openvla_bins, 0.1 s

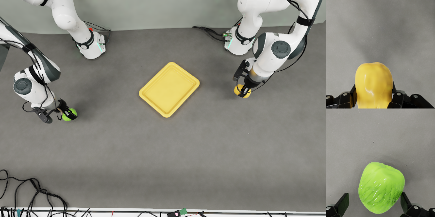R -556 28 965, 2 34 94, -73 -63 24, 88. L 459 -99 919, 6 35 94, 56 -79 26, 54. Camera 934, -4 -34 -94

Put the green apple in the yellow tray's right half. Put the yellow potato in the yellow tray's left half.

128 128 128 129 128 128 253 128 128 128 128 128 128 41
